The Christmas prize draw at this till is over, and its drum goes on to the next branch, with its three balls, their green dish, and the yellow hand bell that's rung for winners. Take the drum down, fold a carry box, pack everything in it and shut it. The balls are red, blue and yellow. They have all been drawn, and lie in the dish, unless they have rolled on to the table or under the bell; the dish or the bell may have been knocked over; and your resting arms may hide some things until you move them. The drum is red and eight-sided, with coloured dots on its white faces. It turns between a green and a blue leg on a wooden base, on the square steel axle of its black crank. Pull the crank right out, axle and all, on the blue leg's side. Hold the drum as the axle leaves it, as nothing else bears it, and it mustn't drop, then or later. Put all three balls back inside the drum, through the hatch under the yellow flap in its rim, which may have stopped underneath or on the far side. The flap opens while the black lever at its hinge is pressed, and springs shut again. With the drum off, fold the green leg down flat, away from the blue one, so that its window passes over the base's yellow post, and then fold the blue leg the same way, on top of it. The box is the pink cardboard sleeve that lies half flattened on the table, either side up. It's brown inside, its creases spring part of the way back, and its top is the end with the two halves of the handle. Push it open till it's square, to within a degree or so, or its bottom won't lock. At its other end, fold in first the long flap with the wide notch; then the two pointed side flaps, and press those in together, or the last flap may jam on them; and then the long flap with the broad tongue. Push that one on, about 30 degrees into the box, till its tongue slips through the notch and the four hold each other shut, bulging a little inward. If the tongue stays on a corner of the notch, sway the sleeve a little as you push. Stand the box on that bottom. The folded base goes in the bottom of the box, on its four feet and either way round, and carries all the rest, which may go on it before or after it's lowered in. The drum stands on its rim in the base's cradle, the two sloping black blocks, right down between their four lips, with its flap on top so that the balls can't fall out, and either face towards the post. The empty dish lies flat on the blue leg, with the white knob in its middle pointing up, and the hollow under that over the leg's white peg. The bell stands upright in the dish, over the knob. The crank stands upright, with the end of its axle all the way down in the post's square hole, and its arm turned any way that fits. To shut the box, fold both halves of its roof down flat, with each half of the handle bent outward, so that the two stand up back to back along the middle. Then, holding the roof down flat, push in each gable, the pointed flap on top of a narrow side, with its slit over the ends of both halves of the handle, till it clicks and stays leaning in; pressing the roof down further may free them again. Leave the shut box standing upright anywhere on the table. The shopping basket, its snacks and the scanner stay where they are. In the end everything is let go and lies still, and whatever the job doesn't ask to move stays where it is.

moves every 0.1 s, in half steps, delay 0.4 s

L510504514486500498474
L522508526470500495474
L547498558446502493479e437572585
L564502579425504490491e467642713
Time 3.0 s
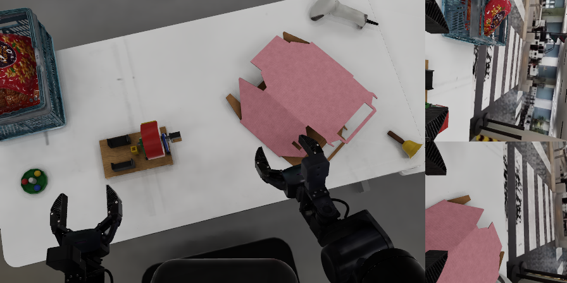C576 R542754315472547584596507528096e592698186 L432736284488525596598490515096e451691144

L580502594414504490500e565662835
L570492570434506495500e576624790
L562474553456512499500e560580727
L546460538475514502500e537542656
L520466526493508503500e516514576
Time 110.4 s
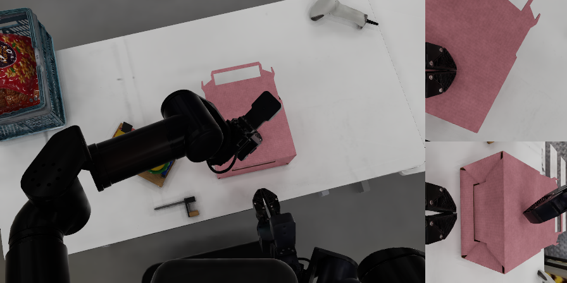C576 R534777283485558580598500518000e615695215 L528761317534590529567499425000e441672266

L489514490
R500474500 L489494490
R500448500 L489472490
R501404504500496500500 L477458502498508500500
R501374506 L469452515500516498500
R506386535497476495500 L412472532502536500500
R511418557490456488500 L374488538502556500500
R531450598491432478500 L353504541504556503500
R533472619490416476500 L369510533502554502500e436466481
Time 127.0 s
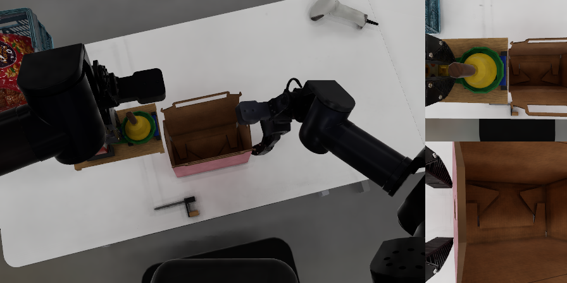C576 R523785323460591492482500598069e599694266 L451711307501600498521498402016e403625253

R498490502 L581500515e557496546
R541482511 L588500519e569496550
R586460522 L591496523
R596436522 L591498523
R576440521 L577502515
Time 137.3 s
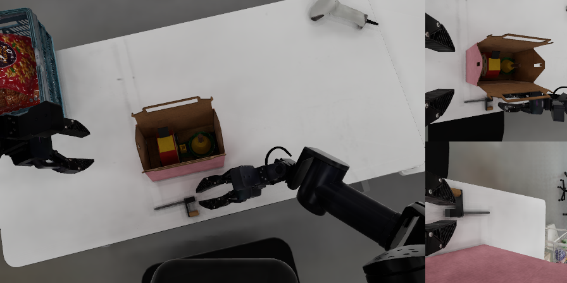C576 R493785282419556483477497597021e599705244 L436719300549587510520499402054e380641214

R490508498500500500478
R496502499500498502478
R502500500500500500486
R502502500500500500486
R502500500500500500486
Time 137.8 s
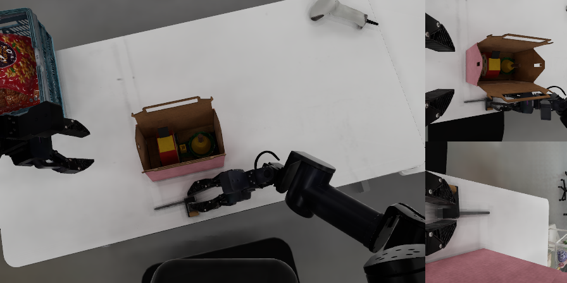C576 R487790280419556483477497597018e593707245 L436719300549587510520499402054e380641214

hold
hold
hold
hold
R512480500
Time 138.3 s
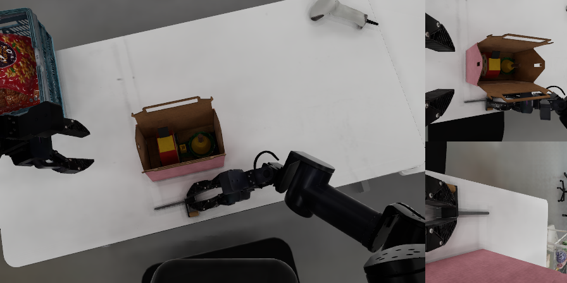C576 R487790280419555483477496597015e593708245 L436719300549587510520499402054e380641214

R524460500
R544438505503498496490
R558426507504496490490
R582414520505492481490
R595406524506488475490
R598400532511484471490
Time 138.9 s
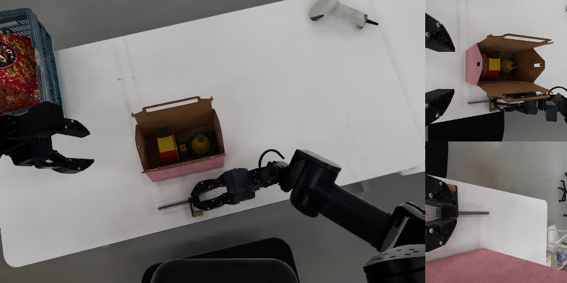C576 R491786280420557482477497597015e598704245 L436719300549587510520499402054e380641214

R594398534513480472490
R578394541523462469490
R567392547534444467490
R546384556544426469490
R539384559548412467490
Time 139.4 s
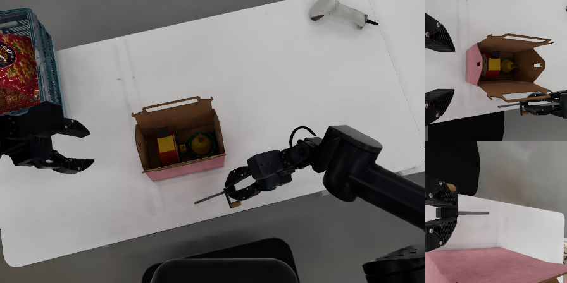C576 R515766285437574478467500594015e617688250 L436719300549587510520499402054e380641214

R524386561551406472490
R516390561551406474490
R497400556549404486490
R477410555547402496490
R457426550541400507490
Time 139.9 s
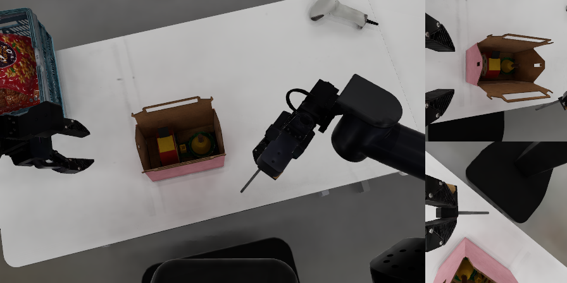C576 R532739297478596481417492554015e620674265 L436719300549587510520499402054e380641214

R440434545536396516490e458456560
R432440542531396519490e450454561
R434440544531396519490
R421450536527400521490
R414456532523404520490
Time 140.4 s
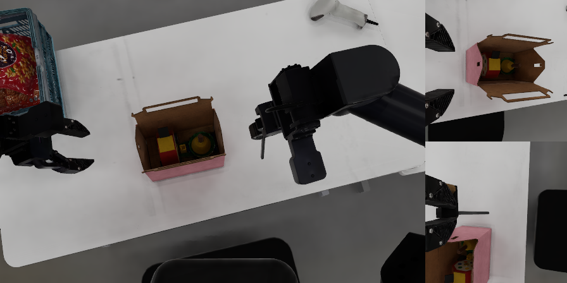C576 R527717308486599510407491463015e610668280 L436719300549587510520499402054e380641214

R394474515515416519490
R368486505515404521490e479412531
R341500496511392520490e460418534
R319506489511380522490e435426540
R351514484512390516490e442448533
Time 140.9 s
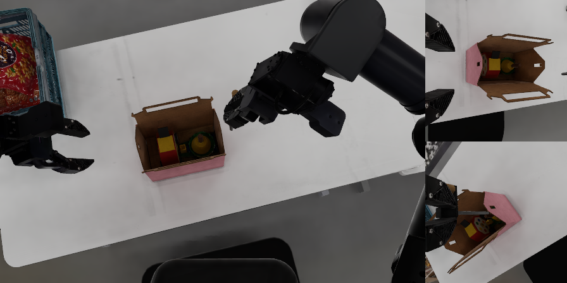C576 R511707315461592510462494408015e596660292 L436720300549587510520499402054e380641214

R391524474513402508490e451464524
R436522469512420500490e465474517
R473520469507444495490e478484511
R495512481503476494490
R501504496
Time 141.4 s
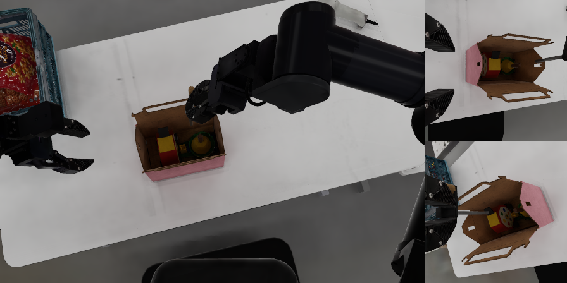C576 R489710318448586499492494401015e592653296 L436719300549587510520499402054e380641214

hold
hold
hold
R498518498
R500536500
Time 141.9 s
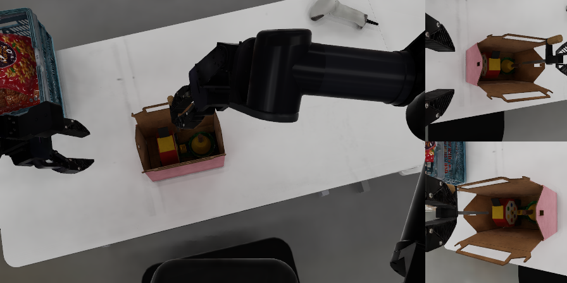C576 R484713314451586488521498402015e588650298 L436720300549587510520499402054e380641214

R503570496
R502592498
R505610497
R505614497
R505600495
R505584495
R502562498
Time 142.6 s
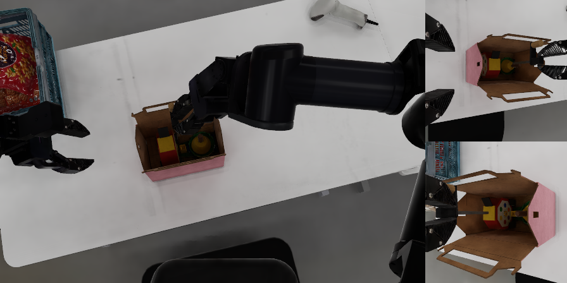C576 R483727314451586489521500402015e588656297 L436720300549587510520499402054e380641214

R502550498
R502528500
R502510500
hold
hold
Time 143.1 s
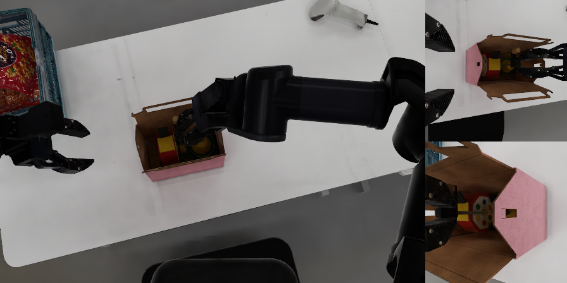C576 R484747314451586488521499402015e587665294 L436720300549587510520499402054e380641214

R500508502
R500514502
R502518500
R502518498
R500512498
R500512498
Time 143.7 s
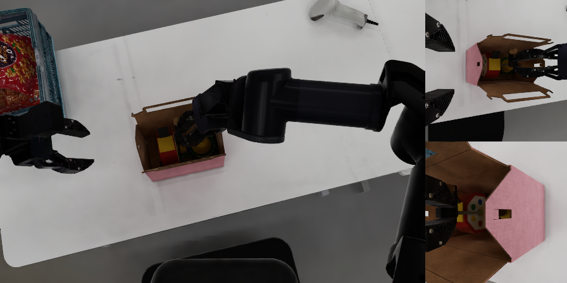C576 R484750314451586488521499402015e586666294 L436720300549587510520499402054e380641214

R500514500
R502518500
R500518500
R502518500
R502516498
